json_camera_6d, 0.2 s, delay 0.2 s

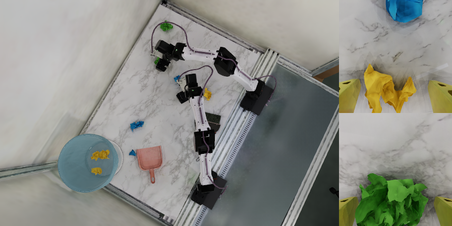R -53 -319 1387, -39 -3 92, 36 -93 12, 88. L 102 -113 1360, -13 -6 99, 84 -53 8, 74. Camera 1344, 0 -14 -99
{"right": {"position": [-0.053, -0.319, 1.387], "rotation": [-0.847, -0.376, -0.375, 0.356, -0.926, 0.124], "gripper": 0.088}, "left": {"position": [0.102, -0.113, 1.360], "rotation": [-0.526, -0.843, -0.115, 0.841, -0.535, 0.076], "gripper": 0.074}}

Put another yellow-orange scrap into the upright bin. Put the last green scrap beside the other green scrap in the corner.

{"right": {"position": [-0.053, -0.319, 1.387], "rotation": [-0.847, -0.376, -0.375, 0.356, -0.926, 0.124], "gripper": 0.074}, "left": {"position": [0.102, -0.112, 1.359], "rotation": [-0.526, -0.844, -0.110, 0.841, -0.535, 0.079], "gripper": 0.059}}
